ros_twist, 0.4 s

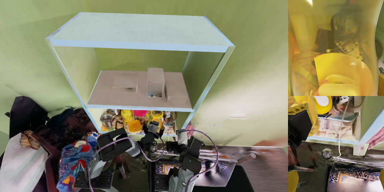R 191 -253 153, 71 9 -70, 13 -99 0, 92. L 324 -129 124, 94 -33 -8, -33 -94 0, 88. Camera -105 -44 886, 67 0 -74, 3 -100 3

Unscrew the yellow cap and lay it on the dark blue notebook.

right_twist: {linear: {x: 0.000, y: 0.000, z: 0.000}, angular: {x: 0.00, y: 0.00, z: 0.00}}
right_gripper: {position: 0.093}
left_twist: {linear: {x: 0.000, y: 0.002, z: -0.001}, angular: {x: 0.00, y: 0.00, z: 0.00}}
left_gripper: {position: 0.063}
